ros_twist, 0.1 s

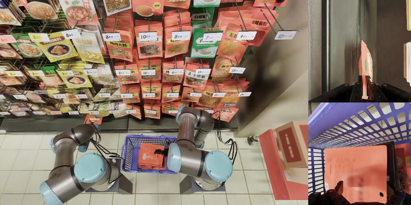R 271 -26 198, 10 61 -79, -13 -78 -61, 87. L 565 612 227, 92 1 -40, 40 0 92, 9. Camera -143 -10 1857, 50 1 -87, -1 -100 -2

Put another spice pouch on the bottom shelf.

right_twist: {linear: {x: 0.010, y: 0.029, z: 0.013}, angular: {x: 0.00, y: 0.00, z: 0.00}}
right_gripper: {position: 0.084}
left_twist: {linear: {x: -0.009, y: -0.002, z: 0.010}, angular: {x: 0.00, y: 0.00, z: 0.00}}
left_gripper: {position: 0.048}
